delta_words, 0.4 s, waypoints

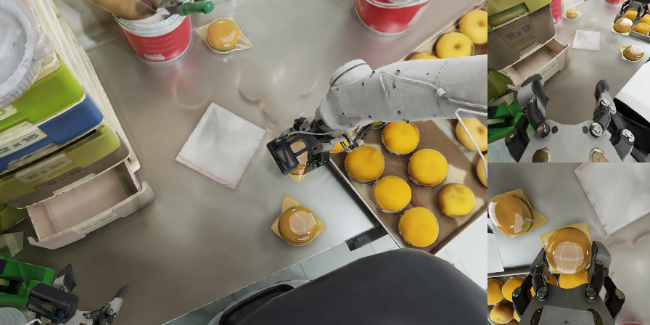R 115 936 291, -37 91 -20, -48 0 88, 78. L -259 823 26, 27 40 88, 95 1 -30, 91. Camera 1001, 0 96 28, 100 0 0

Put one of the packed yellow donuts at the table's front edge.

R left 89 up 6 near 128 cw 11 close 3 L open 1
